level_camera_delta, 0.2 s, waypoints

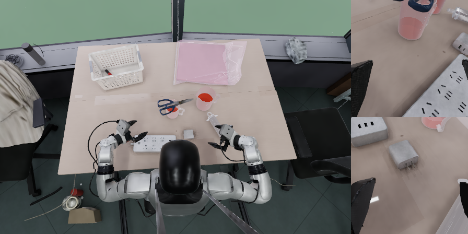R 188 867 275, -74 54 40, 46 -3 89, 84. L -159 873 312, 72 33 61, 68 -21 -70, 84. Camera 981, 1 92 39, 100 -1 0

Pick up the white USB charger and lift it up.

R468515513495478495500
